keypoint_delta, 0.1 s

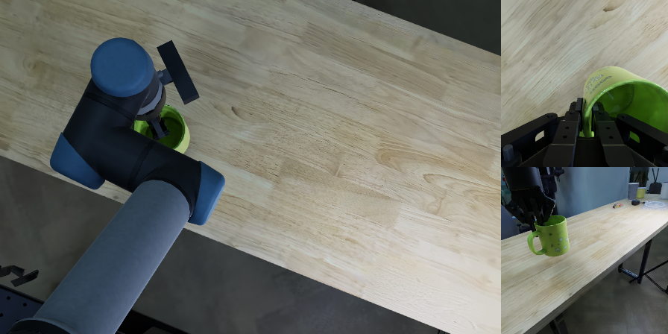R -163 1171 239, 0 100 0, 44 0 -90, 8. Camera 1294, 0 99 12, 100 0 0

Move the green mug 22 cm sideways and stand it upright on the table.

R460521514503500492496500506
